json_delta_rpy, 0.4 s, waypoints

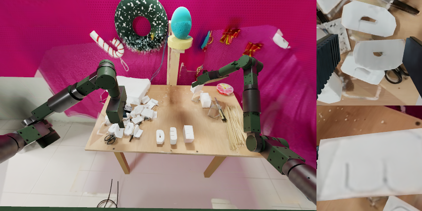R 810 -231 109, 47 43 -77, 50 -85 -17, 69. L 545 176 89, 0 0 -100, -100 -1 0, 56. Base. Head 0 46. Camera 142 2 608, 70 1 -72, 1 -100 0

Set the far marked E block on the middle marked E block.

{"right": {"position": {"x": -5.0, "y": -0.1, "z": 1.0}, "rotation": {"roll": -0.1, "pitch": 0.1, "yaw": 0.3}, "grip": 0.77}, "left": {"position": {"x": 0.1, "y": 0.3, "z": -0.2}, "rotation": {"roll": 0.1, "pitch": 0.1, "yaw": 0.1}}}
